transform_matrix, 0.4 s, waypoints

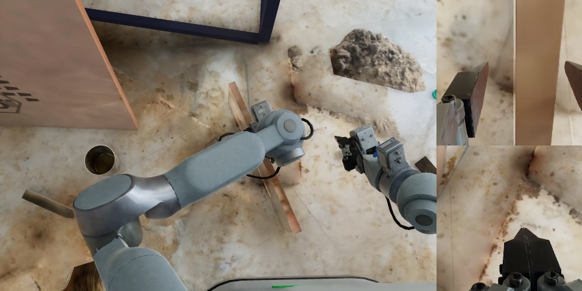R 379 -101 207, 59 25 -77, 43 -90 4, 0. L 360 71 94, 4 1 -100, 35 -94 0, 54. Camera 157 198 1125, 23 -1 -97, -4 -100 0
right matrix: 0.683 0.428 0.592 0.379 0.351 -0.903 0.247 -0.101 0.641 0.039 -0.767 0.207; gripper: 0.000
left matrix: 0.936 0.350 0.036 0.360 0.350 -0.937 0.013 0.071 0.038 0.001 -0.999 0.094; gripper: 0.054

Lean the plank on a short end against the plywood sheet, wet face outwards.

right matrix: 0.683 0.429 0.591 0.378 0.351 -0.903 0.249 -0.101 0.640 0.037 -0.767 0.207
left matrix: 0.937 0.348 0.037 0.361 0.347 -0.938 0.014 0.071 0.040 0.000 -0.999 0.095; gripper: 0.014
